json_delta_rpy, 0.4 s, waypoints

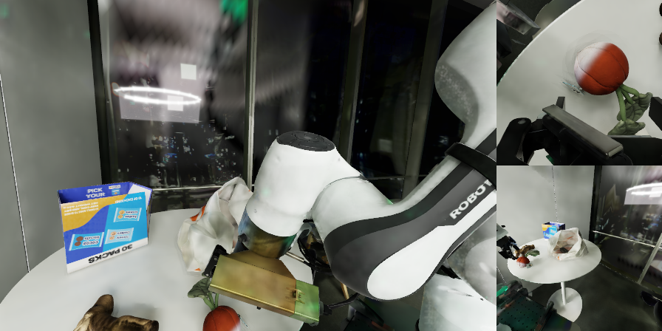R 300 247 119, 39 -2 -92, 69 67 28, 87. Camera 27 476 436, 74 -66 -14, -66 -75 4

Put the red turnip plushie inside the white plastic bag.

{"arm": {"position": {"x": 11.6, "y": 18.9, "z": -48.5}, "rotation": {"roll": -7.2, "pitch": -1.6, "yaw": -15.1}}}
